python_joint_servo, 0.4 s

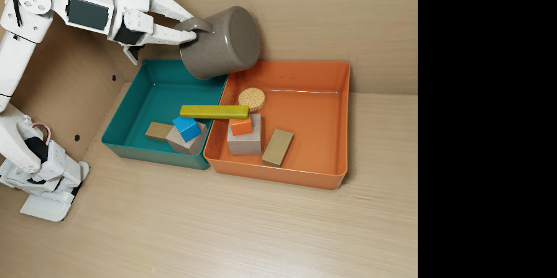R joints -34 8 -40 72 -126, 251 167 201, 64 40 -66, -9 89 45, 11. Camera 403 -91 402, -34 47 -82, 93 26 -24
arm.servo_j([-0.586, 0.147, -0.696, 1.263, -2.205])
arm.gripper.move(0.011)

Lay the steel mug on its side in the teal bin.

arm.servo_j([-0.734, -0.100, -0.584, 1.485, -2.332])
arm.gripper.move(0.000)
